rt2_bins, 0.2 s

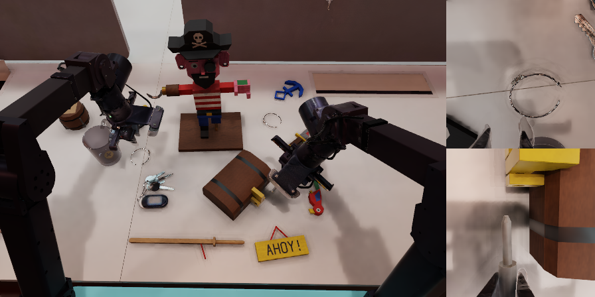R 312 -156 45, -4 35 -93, 65 72 25, 12. L 418 232 64, 2 -10 -99, -99 13 -3, 21. Camera -21 -14 690, 54 2 -84, 2 -100 -1

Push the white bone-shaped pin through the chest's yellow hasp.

0 129 130 125 129 126 128 228 128 128 128 128 128 128 197
